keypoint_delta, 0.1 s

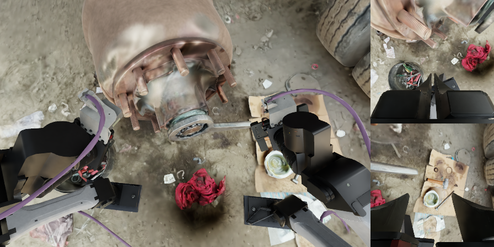R 253 511 168, 5 63 78, 89 -37 24, 87. L -209 419 108, 25 73 64, 83 19 -53, 4. Camera 1042, -4 94 34, 100 4 0

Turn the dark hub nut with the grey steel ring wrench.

R482524489509485520500463514 L520510480495477527502476520
